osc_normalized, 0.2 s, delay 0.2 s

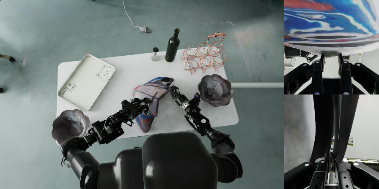R 479 -148 66, 86 47 -20, 19 6 98, 10. L 372 9 108, 57 -67 -47, 70 70 -16, 33. Camera 74 49 1166, 31 -1 -95, -8 -100 -1

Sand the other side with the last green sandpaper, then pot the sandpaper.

[0.000, 0.000, 0.000, 0.000, 0.000, 0.000, 1.00, 0.028, 0.030, -0.002, 0.011, -0.009, 0.024, 1.00]
